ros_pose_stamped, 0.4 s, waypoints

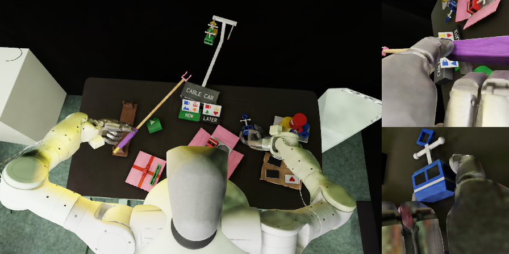R 469 -241 32, 85 31 -43, 39 -91 12, 57, tips -38 -63 203, -35 -128 203, -15 -76 100, 4 -80 92, 22 -87 79. L 387 267 201, -15 -97 -19, 29 14 -95, 16, tips -31 92 191, -31 117 192, -12 79 98, 5 80 91, 25 86 80. Camera 5 4 1310, 34 2 -94, 4 -100 -1
right_pose: {position: {x: 0.4689, y: -0.2406, z: 0.0315}, orientation: {x: -0.823, y: -0.199, z: -0.529, w: 0.058}}
right_gripper: {position: 0.0572}
right_thumb: {thumb_x: -0.0377, thumb_y: -0.0630, thumb_z: 0.2035}
right_index: {index_x: -0.0349, index_y: -0.1285, index_z: 0.2031}
right_middle: {middle_x: -0.0155, middle_y: -0.0757, middle_z: 0.0996}
right_ring: {ring_x: 0.0037, ring_y: -0.0803, ring_z: 0.0924}
right_little: {little_x: 0.0220, little_y: -0.0873, little_z: 0.0791}
left_pose: {position: {x: 0.3869, y: 0.2674, z: 0.2014}, orientation: {x: 0.160, y: 0.753, z: -0.637, w: 0.039}}
left_gripper: {position: 0.0165}
left_thumb: {thumb_x: -0.0308, thumb_y: 0.0915, thumb_z: 0.1914}
left_index: {index_x: -0.0308, index_y: 0.1165, index_z: 0.1919}
left_middle: {middle_x: -0.0123, middle_y: 0.0792, middle_z: 0.0976}
left_ring: {ring_x: 0.0053, ring_y: 0.0802, ring_z: 0.0912}
left_little: {little_x: 0.0245, little_y: 0.0856, little_z: 0.0803}

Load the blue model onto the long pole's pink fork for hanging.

right_pose: {position: {x: 0.4690, y: -0.2403, z: 0.0319}, orientation: {x: -0.823, y: -0.198, z: -0.529, w: 0.058}}
right_gripper: {position: 0.0566}
right_thumb: {thumb_x: -0.0375, thumb_y: -0.0633, thumb_z: 0.2035}
right_index: {index_x: -0.0348, index_y: -0.1281, index_z: 0.2030}
left_pose: {position: {x: 0.3870, y: 0.2674, z: 0.2014}, orientation: {x: 0.160, y: 0.753, z: -0.637, w: 0.039}}
left_gripper: {position: 0.0000}
left_thumb: {thumb_x: -0.0310, thumb_y: 0.0910, thumb_z: 0.1918}
left_index: {index_x: -0.0307, index_y: 0.1163, index_z: 0.1918}
